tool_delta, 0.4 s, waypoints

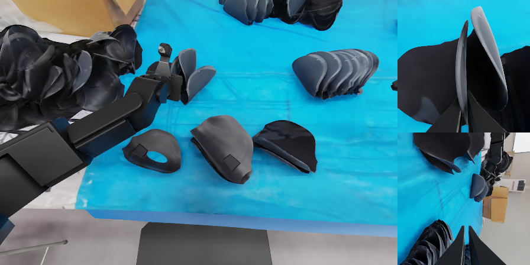R 423 270 272, -88 45 17, -43 -89 13, 6. L -79 406 422, 23 58 78, 96 0 -28, 5. Base. Camera 451, 0 86 50, 100 0 0

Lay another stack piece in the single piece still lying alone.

R500500500499502500501 L514474468499502500495 B500500499
